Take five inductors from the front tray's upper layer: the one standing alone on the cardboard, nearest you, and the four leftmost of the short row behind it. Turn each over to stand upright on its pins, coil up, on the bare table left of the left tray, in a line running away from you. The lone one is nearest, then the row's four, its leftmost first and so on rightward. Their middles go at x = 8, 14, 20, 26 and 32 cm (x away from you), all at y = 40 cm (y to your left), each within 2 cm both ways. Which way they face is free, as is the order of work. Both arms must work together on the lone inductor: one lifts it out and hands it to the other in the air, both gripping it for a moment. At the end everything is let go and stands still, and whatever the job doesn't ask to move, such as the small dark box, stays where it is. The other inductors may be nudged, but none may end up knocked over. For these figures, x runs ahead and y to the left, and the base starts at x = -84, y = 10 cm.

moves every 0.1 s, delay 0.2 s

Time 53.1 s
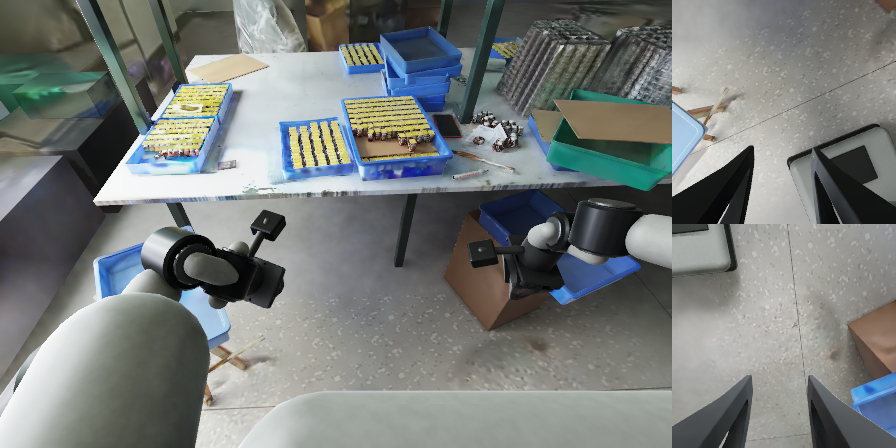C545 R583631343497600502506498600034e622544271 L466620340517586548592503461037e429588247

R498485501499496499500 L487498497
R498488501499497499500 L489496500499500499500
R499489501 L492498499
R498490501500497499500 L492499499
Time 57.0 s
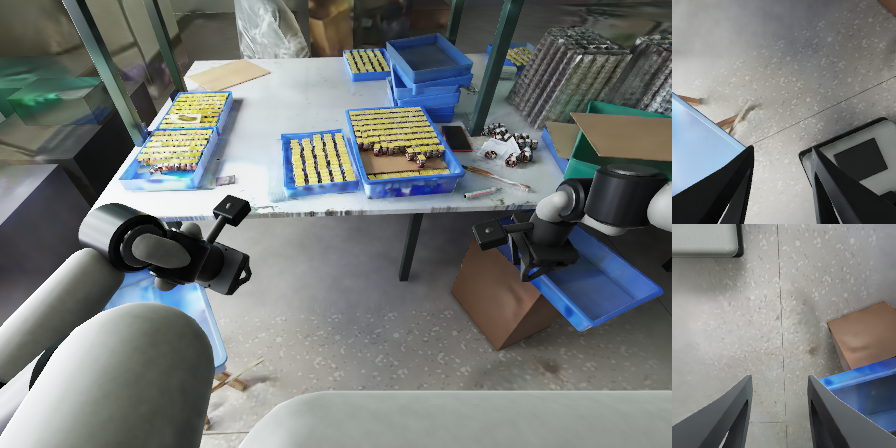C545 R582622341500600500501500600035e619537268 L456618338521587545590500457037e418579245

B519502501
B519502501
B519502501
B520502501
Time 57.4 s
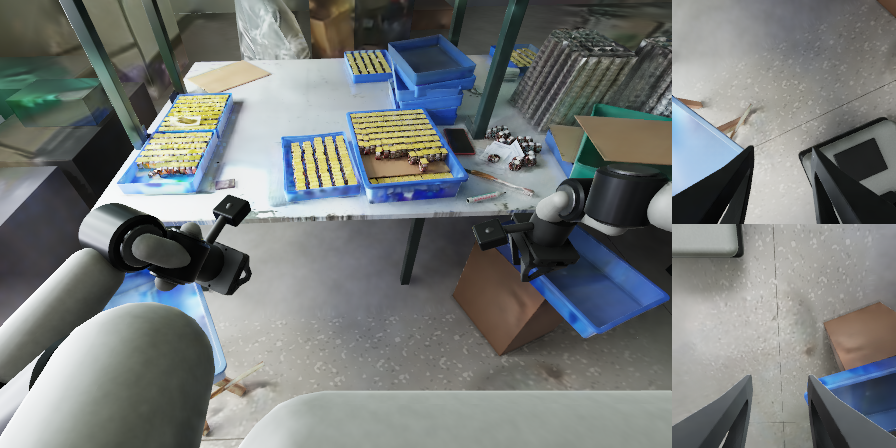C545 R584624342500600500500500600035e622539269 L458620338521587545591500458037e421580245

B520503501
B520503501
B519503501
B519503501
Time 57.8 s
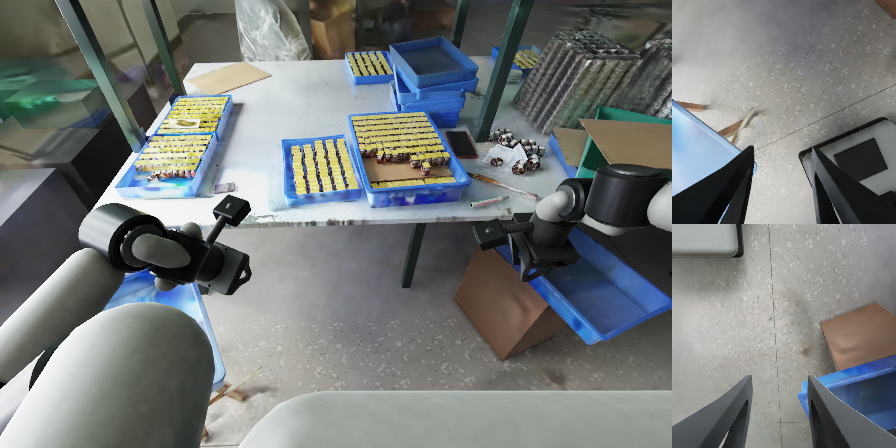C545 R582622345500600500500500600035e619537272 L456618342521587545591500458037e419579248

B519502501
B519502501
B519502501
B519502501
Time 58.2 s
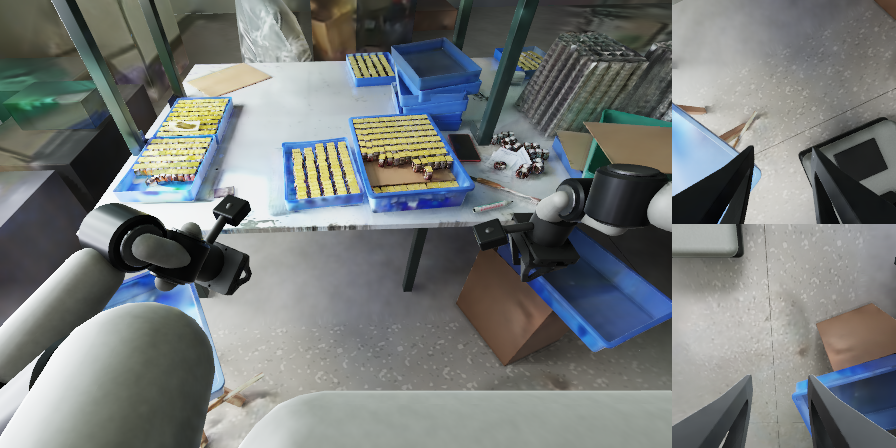C545 R579618342500600500501500600035e616534269 L453615340521587545590500457037e415575247

B519503501
B519503501
B519503501
B519502501
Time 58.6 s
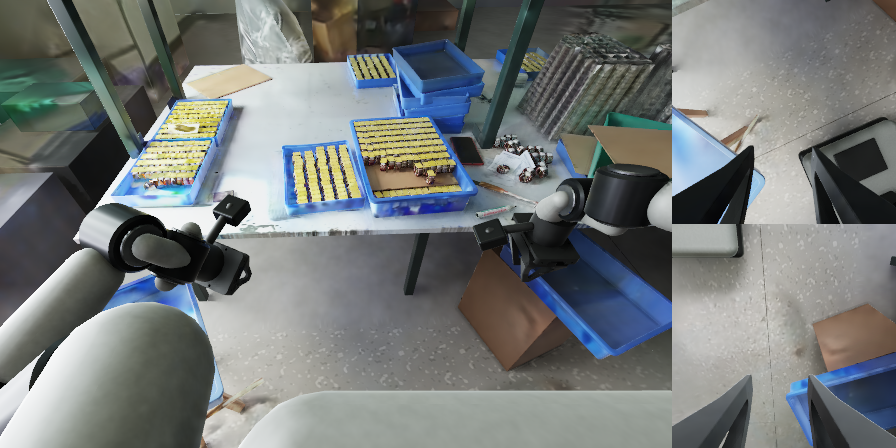C545 R583627343500600500500500600035e620542270 L457623341521587545591500458037e420583247

B519502501
B519502501
B519503501
B519503501
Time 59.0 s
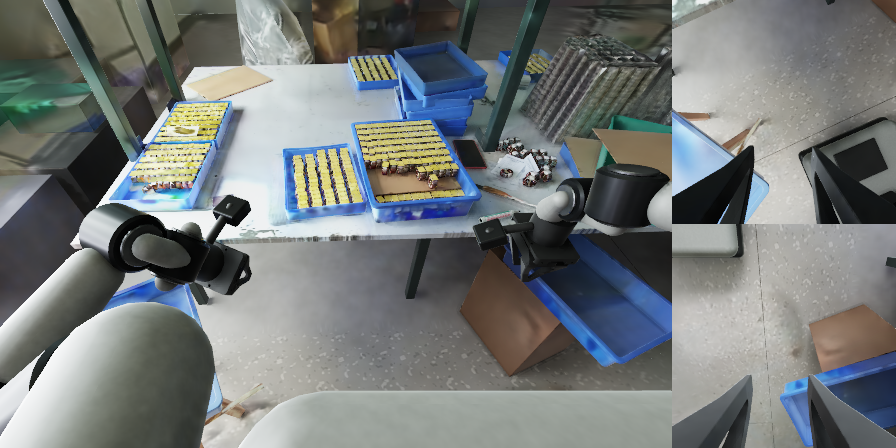C545 R578621346500600500500500600035e615536273 L452617343521587545590500457037e414578250

B519503501
B519502501
B519502501
B519502501
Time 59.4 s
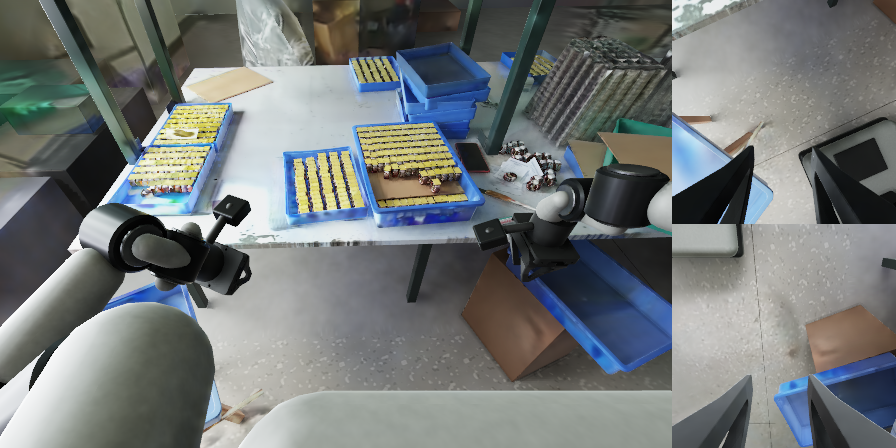C545 R581622343500600500500500600035e618537270 L455618340521587545591500458037e418578247

B519502501
B519503501
B519503501
B519503501
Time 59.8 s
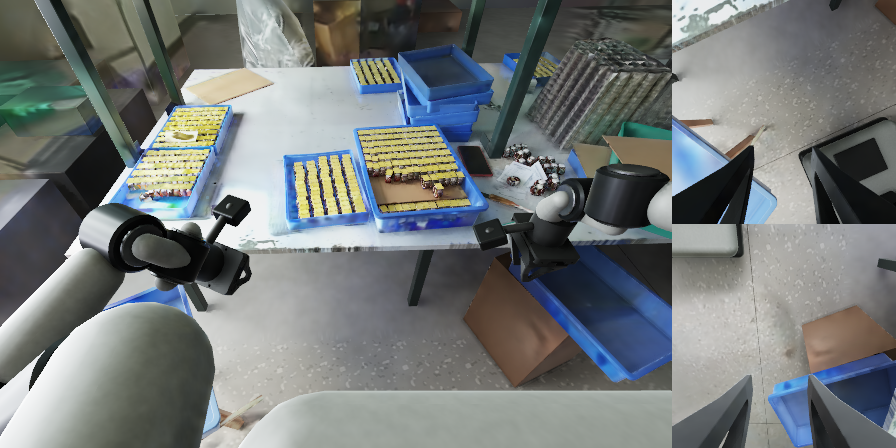C545 R582623343500600500501500600035e619538270 L456619341521587545590500457037e418580248

B519503501
B519502501
B519502501
B519502501
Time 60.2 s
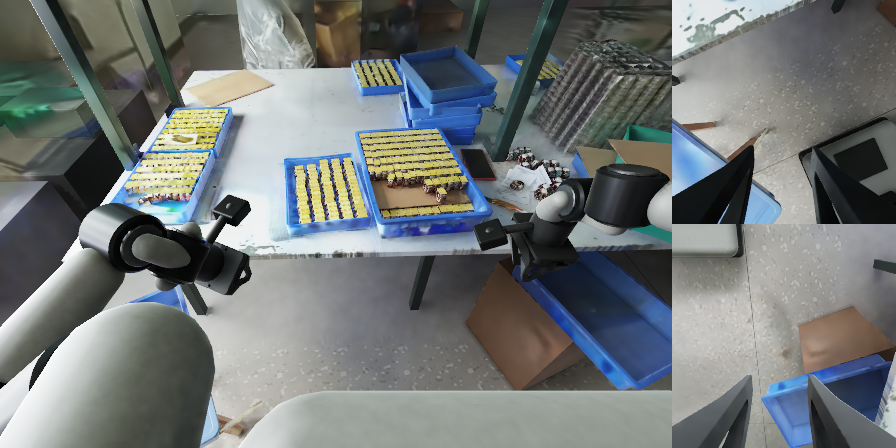C545 R580625340500600500501500600035e617540267 L453621338521587545590500457037e416581244

B520502501
B520503501
B520503501
B519503501
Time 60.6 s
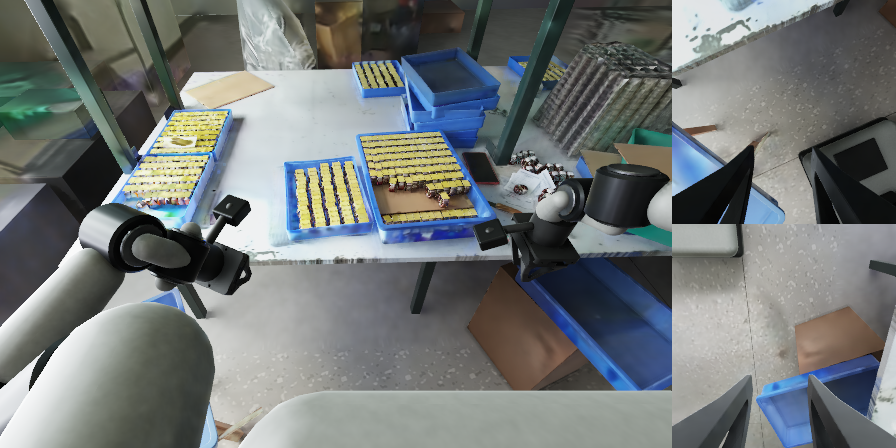C544 R584623341500600500501500600035e621538268 L458619339521587545590500457037e420579246

B519502501
B519502501
B519502501
B519502501
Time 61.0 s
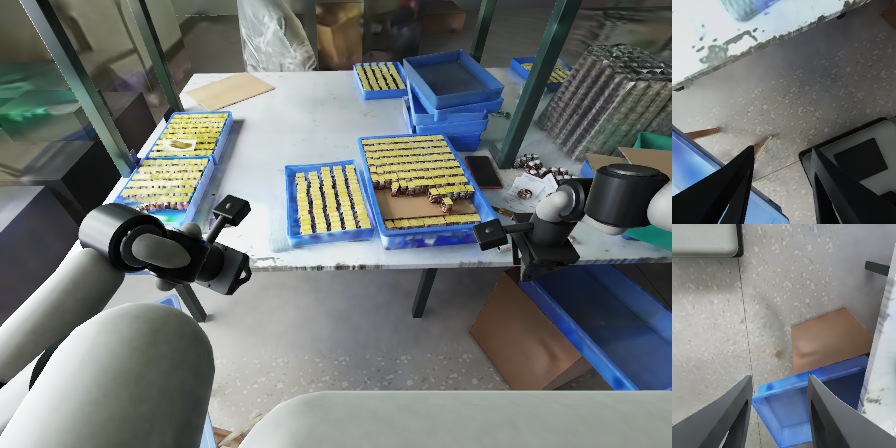C545 R586628342500600500501500600035e622543269 L460624341521587545590500457037e421584248

B519503501
B519503501
B519503501
B519503501
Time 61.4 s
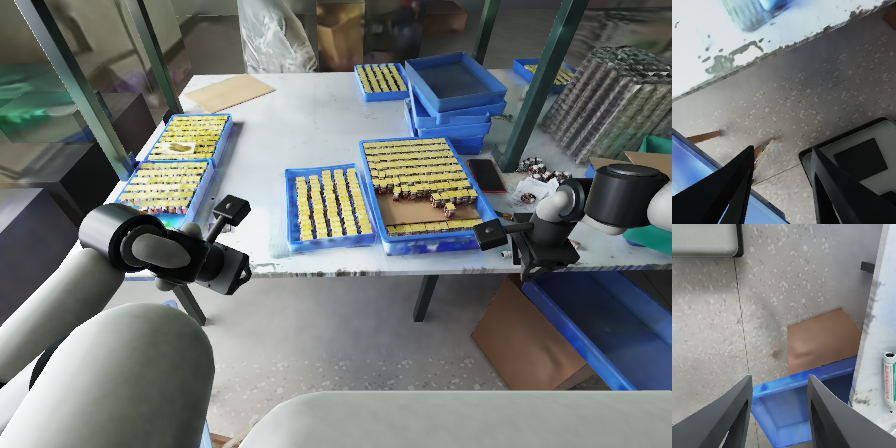C545 R581619339500600500501500600035e618534266 L455615338521587545590500457037e417576245

B519502501
B519502501
B519502501
B519502501
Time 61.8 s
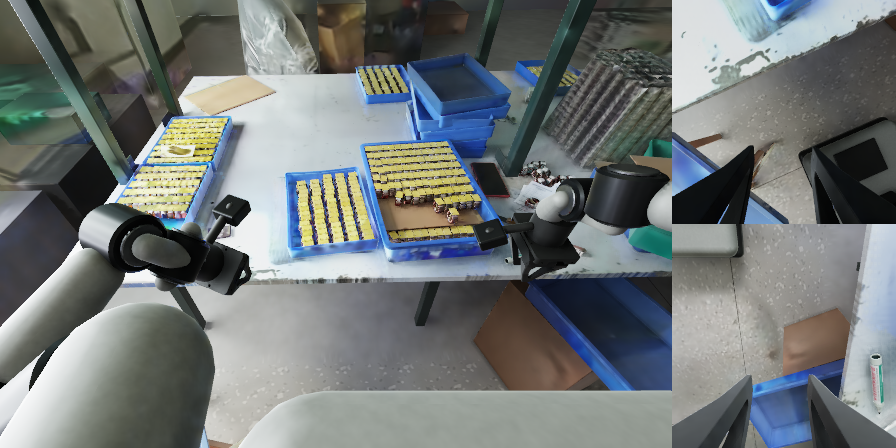C545 R580623349500600500500500600035e617538276 L454619346521587545590500457037e416580253

B519503501
B519503501
B519503501
B519502501
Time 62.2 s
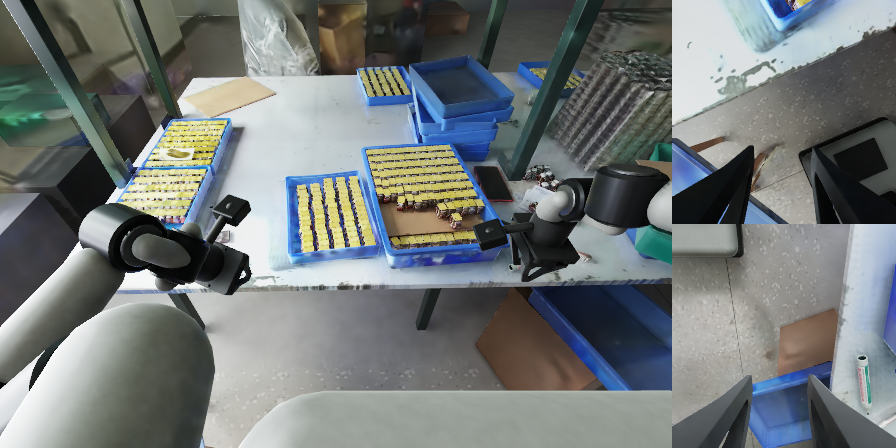C545 R585624344500600500501500600035e622539271 L459620342521587545590500457037e421581249

B519502501
B519502501
B519503501
B519503501
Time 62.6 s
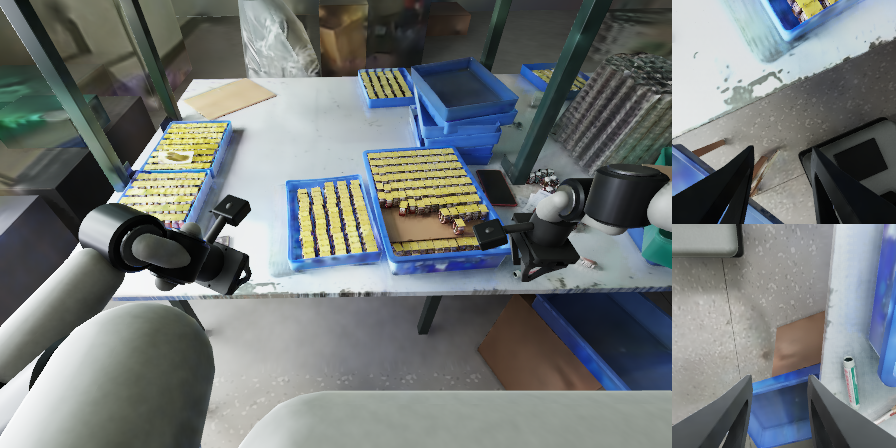C545 R582624344500600500500500600035e619539271 L456620341521587545591500457037e418581248

B519503501
B519502501
B519502501
B519502501
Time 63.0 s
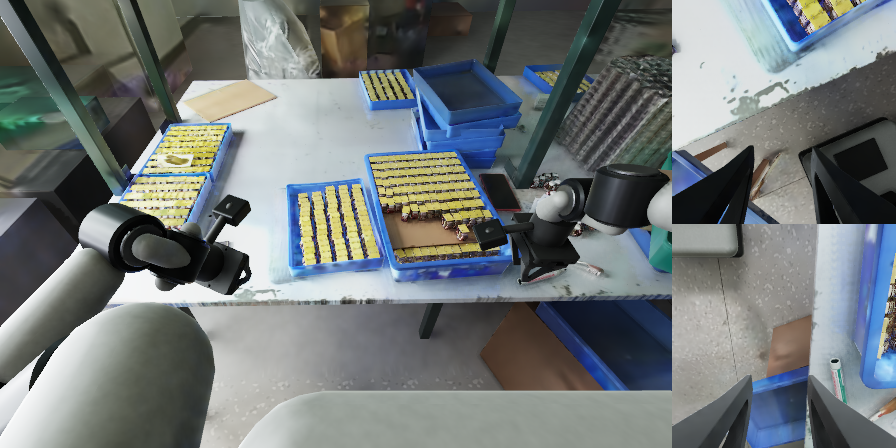C545 R582624341500600500501500600035e619539268 L456620340521587545590500457037e418580247

B520502501
B520503501
B520503501
B519503501
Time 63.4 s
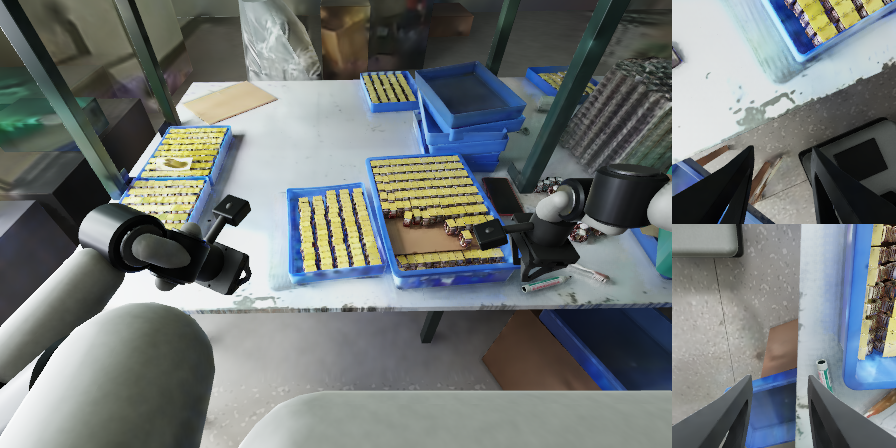C545 R582625340500600500501500600035e619540267 L456621338521587545590500457037e418582244

B519502501
B519502501
B519502501
B519502501
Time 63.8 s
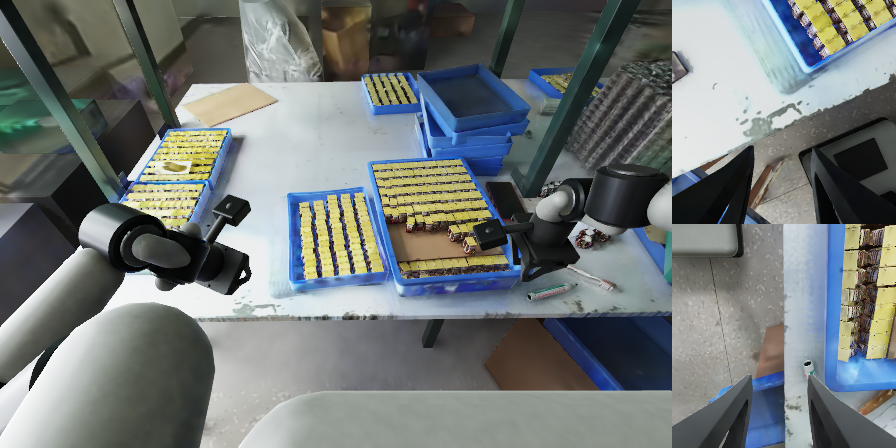C545 R581624343500600500500500600035e619539270 L455620340521587545591500458037e418580247

B519503501
B519503501
B519503501
B519502501
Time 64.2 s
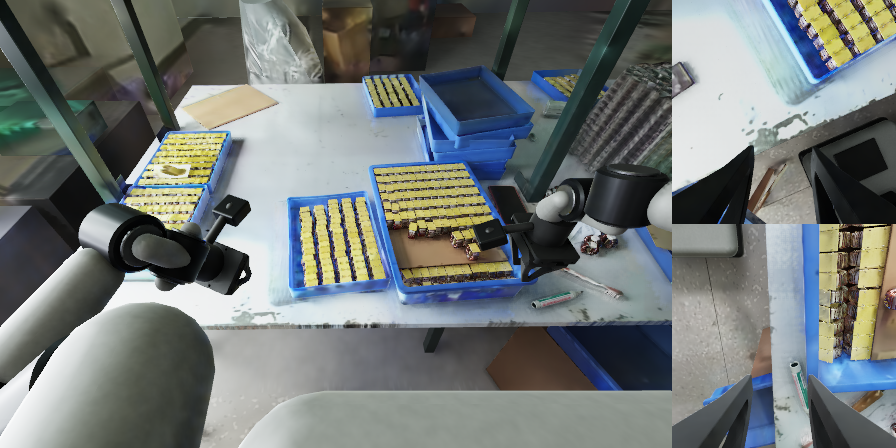C545 R582625341500600500500500600035e619540268 L455621339521587545590500457037e418582246

B519502501
B519502501
B519503501
B519503501
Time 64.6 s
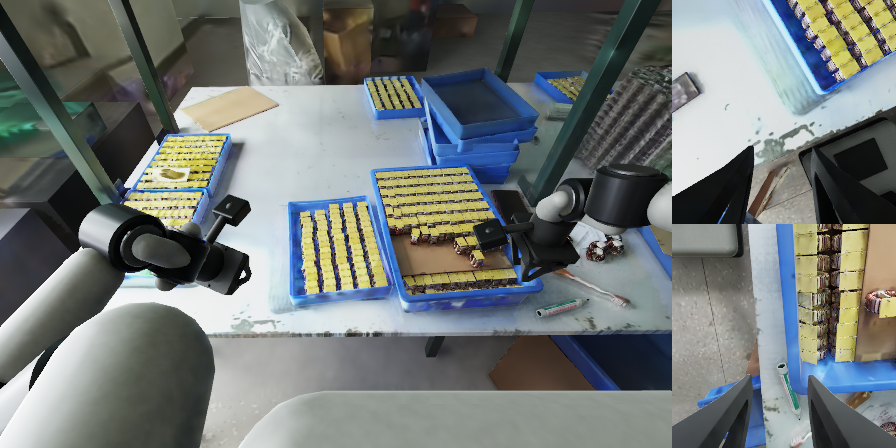C546 R582625341500600500501500600035e618540268 L455621340521587545590500457037e417581247

B519503501
B519502501
B519502501
B519502501
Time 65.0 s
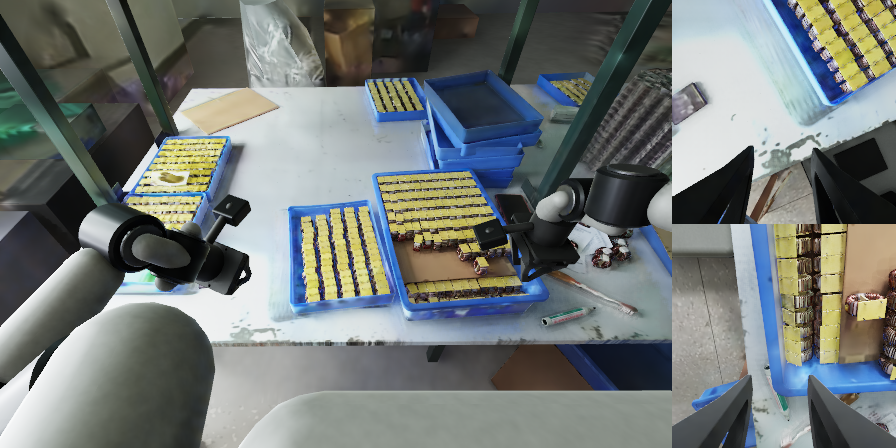C546 R579623337500600500500500600035e616538265 L453619334521587545591500458037e416580241

B519502501
B519503501
B519503501
B519503501
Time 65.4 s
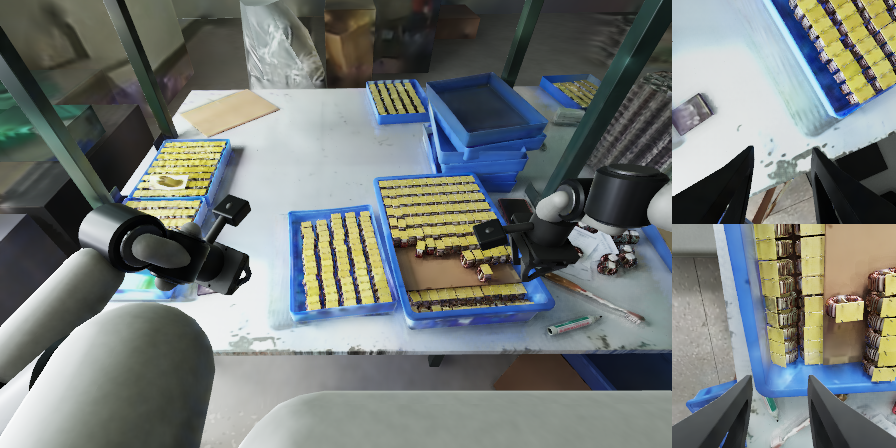C545 R579619341500600500500500600035e616535268 L453616338521587545590500457037e416576245

B520502501
B520502501
B520502501
B519502501
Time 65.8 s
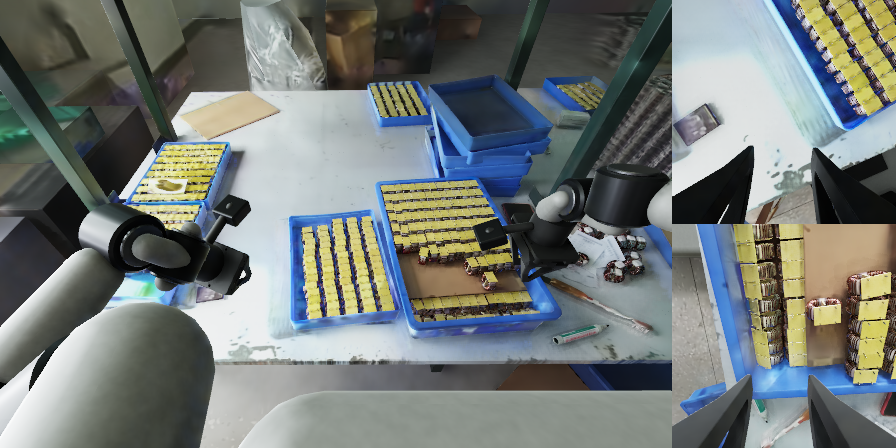C545 R585628342500600500501500600035e621543269 L459624341521587545590500456037e420585248

B514502501
B509502501
hold
hold
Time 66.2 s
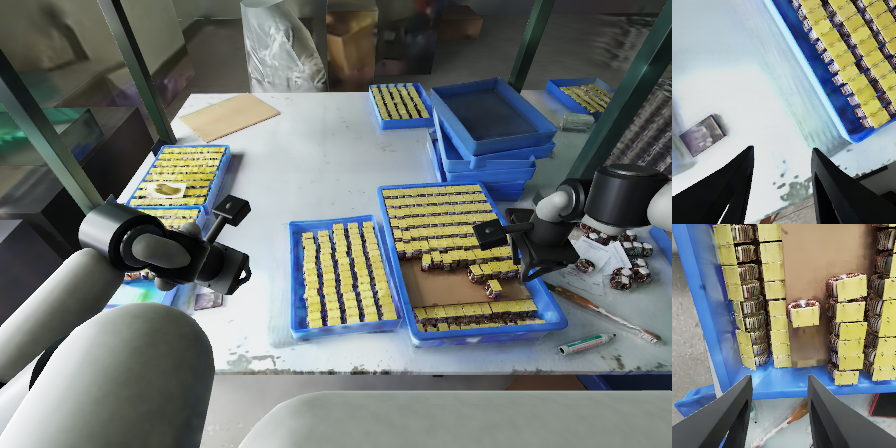C545 R582623341500600500501500600035e619538268 L456619339521587545590500457037e418580246

hold
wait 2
R495509505500498501500
R491518509500495501500
R489521511500494500500
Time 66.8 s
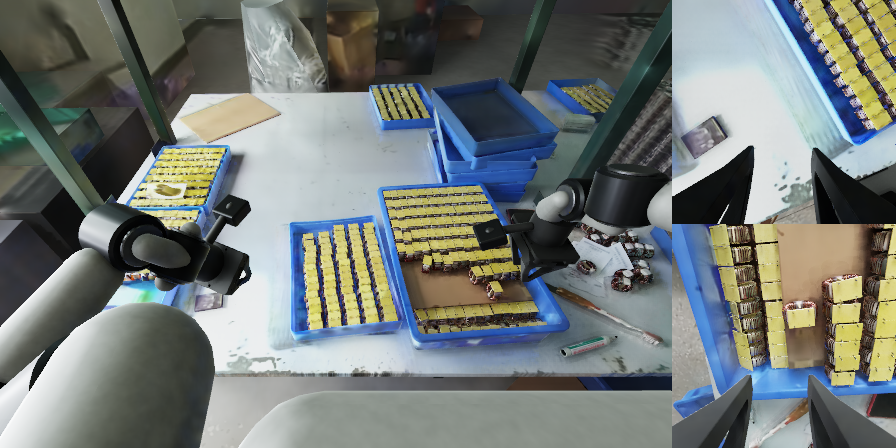C545 R582624341500600500500500600035e619540268 L456619339521587545590500457037e418580245

R493514504499497500500
R496512500499498501500
R498513500499497500500
R501515501
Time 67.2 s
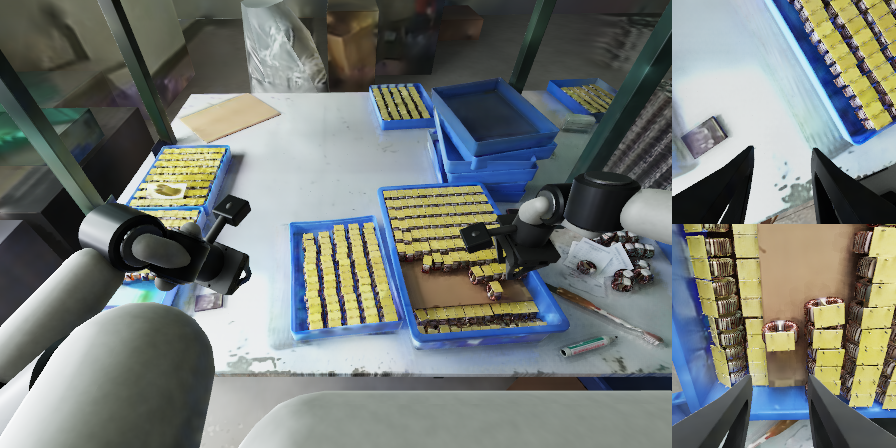C545 R578629345499600501493499600035e617545271 L456619339521587545590500457037e418580245

R498512500499498500500
R498510499499498501500
R500510499500498500500
R500510500
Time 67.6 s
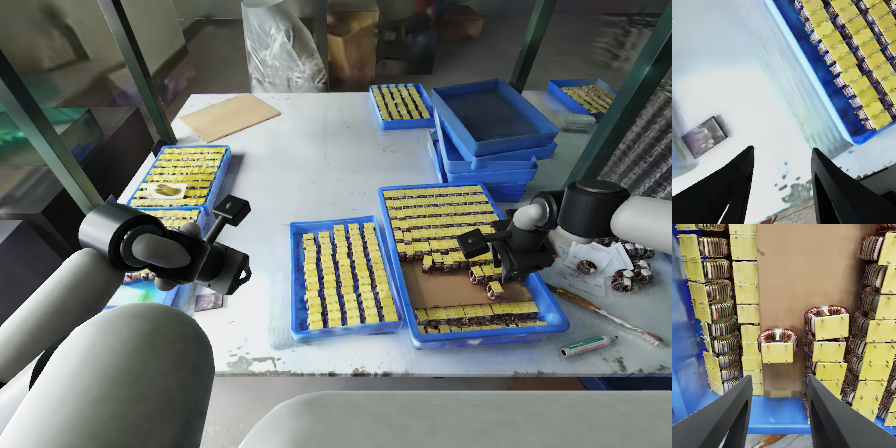C545 R578633346500600500490500600035e616547272 L456619339521587545590500457037e418580245

R499510500500498500500
R499508499
R500505499
R501503499
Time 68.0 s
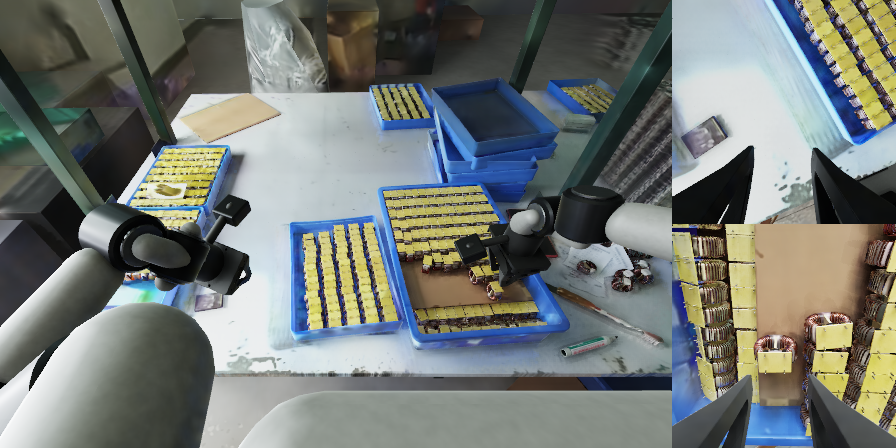C545 R578636346500600501488499599035e616549272 L456619339521587545590500457037e418580245

R501502499
R501502499
R501502499
R501502499
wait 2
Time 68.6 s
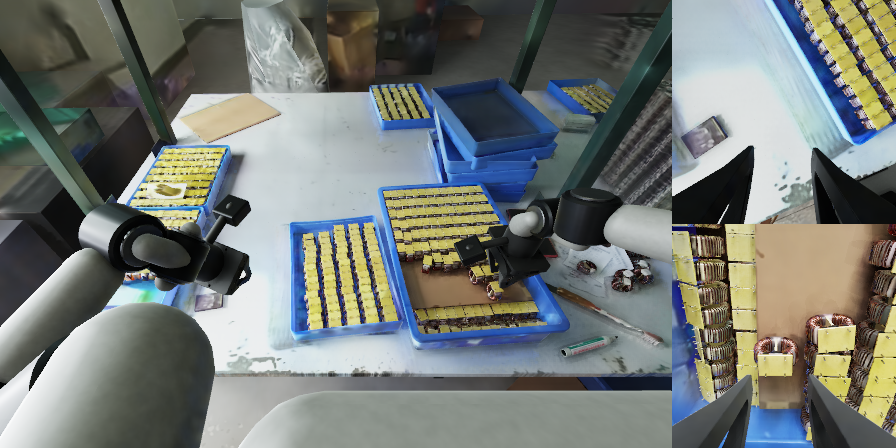C545 R578636346500600501488499599035e616549272 L456619339521587545590500457037e418580245

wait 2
R500502499
R500505497500499500500
R500508497
R500508498
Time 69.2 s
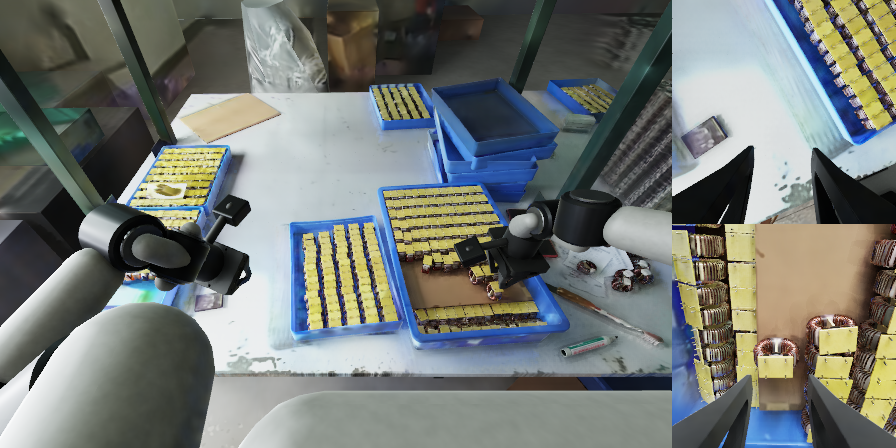C545 R578637346500600501488499599035e616550272 L456619339521587545590500457037e418580245

R500507500
R499506500
R500505500 Le496493501
R500504500 Le495492501
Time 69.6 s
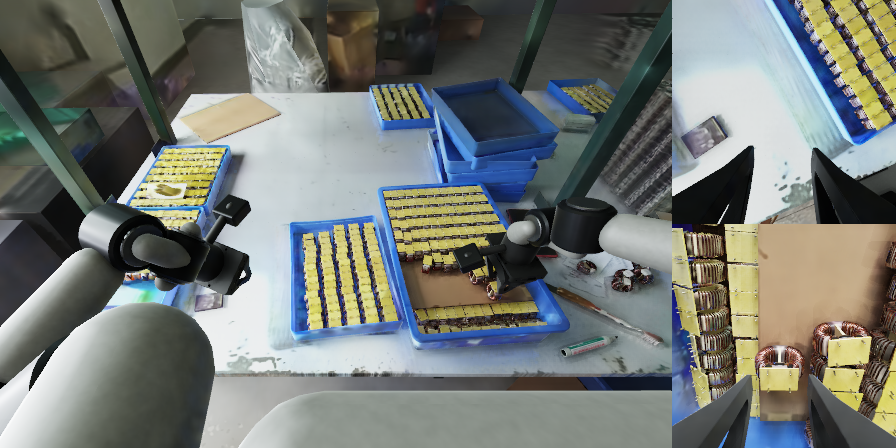C545 R578641345500600501487499599035e615551272 L456619339521587545590500457037e418580246

R500502500500500500495
R499500500500500500495
R500499500500500500490
R500499500500500500490
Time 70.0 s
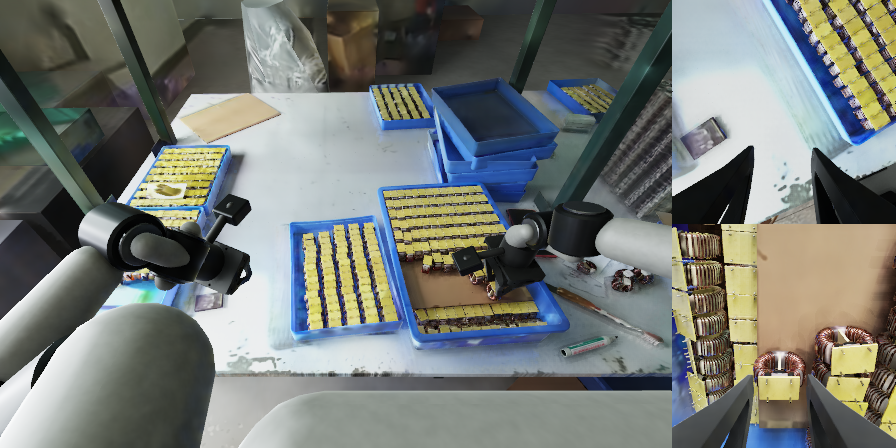C545 R578642345500600501487499599030e615552272 L456619339522587545590500457037e417579246

R500495500499500500490 L514498501499499493500
R500492500500500500490 L528497501498499485500
R498484500501500508495 L536497502498499481500
R497478499501500516495 L534495504499499481500
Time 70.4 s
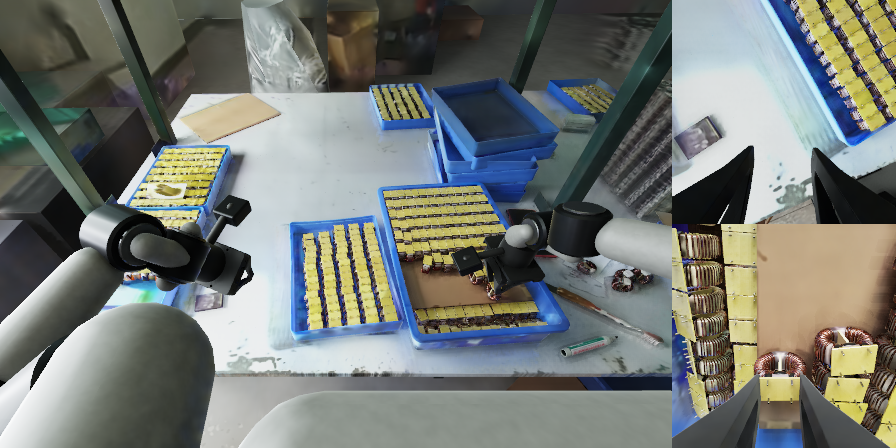C545 R578642345500600501487499599023e616551272 L461620338529585543590491458037e419581246

R500473503502500519495 L536495503499499481500e510512502
R501474502502500519505 L536494503499499481500e511511502
R496476502502500520500 L535494503498499481500
R496480499501500519500 L533495504498498481500
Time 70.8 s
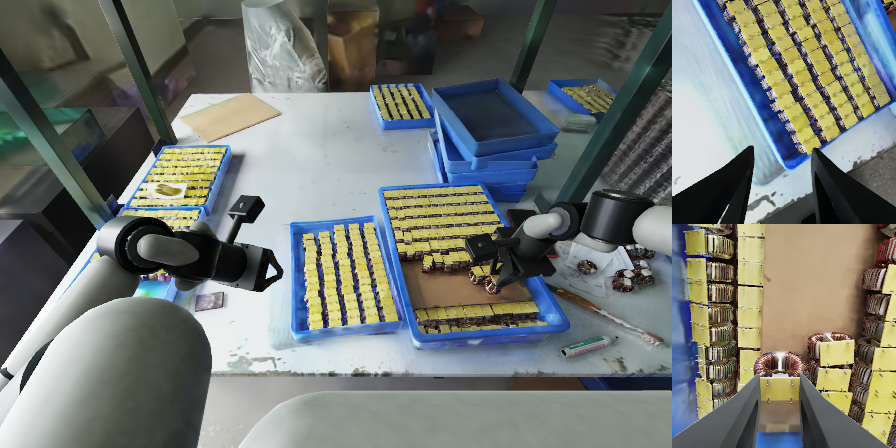C545 R575632346474597503486493599024e619546268 L475619339549577542586467460037e424587246

R496480501501501519500 L535494504499499480500
R494478503502500520500 L536494503499499480500
R491479503502500520500 L536494503498499480500
R490481502501500519500 L536494503498499480500
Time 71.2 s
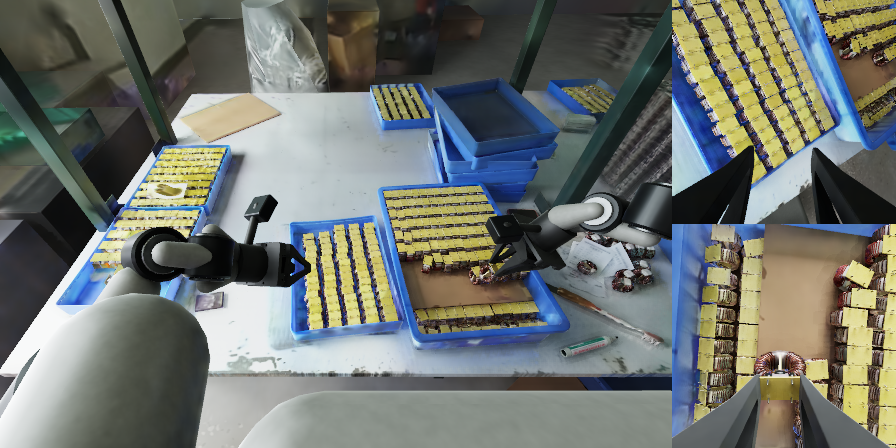C545 R571625346448585504487488598024e620544265 L487618341565563542576446463037e429593247

R486482503502500520500 L536493503498499480500
R485482505502500520500 L536493503498500480500
R482484504501500520500 L536493503498500480500
R480485503501499520500 L534493504499499480500
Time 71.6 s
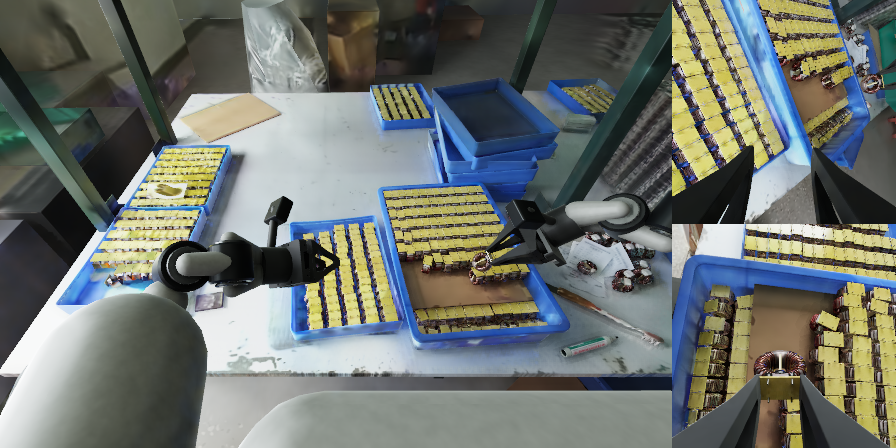C545 R567618347427568507492482598024e621547265 L501616342579546541560427466037e436598247

R479487504502499521500 L534493504499499480500
R479488504502500521500 L534495504498499481500
R478490504501500521500 L534494505498499481500
R478491504501499521500 L533493506499498481500
